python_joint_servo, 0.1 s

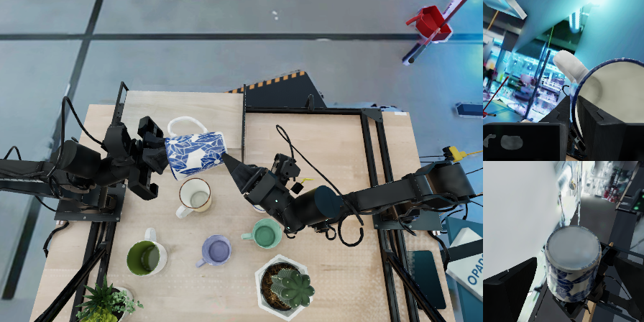R joints 12 101 72 56 45 56, 19 43 417, 56 77 32, 38 10 -92, 80. L joints 2 47 36 31 -14 -16, 50 140 413, 26 -91 31, -93 -15 34, 7. Camera -171 5 899, 36 2 -93, 3 -100 -1
right.servo_j([0.204, 1.766, 1.257, 0.983, 0.778, 0.983])
right.gripper.move(0.080)
left.servo_j([0.036, 0.829, 0.623, 0.546, -0.236, -0.281])
left.gripper.move(0.007)

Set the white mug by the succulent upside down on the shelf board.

right.servo_j([0.188, 1.784, 1.295, 0.953, 0.761, 0.993])
left.gripper.move(0.000)
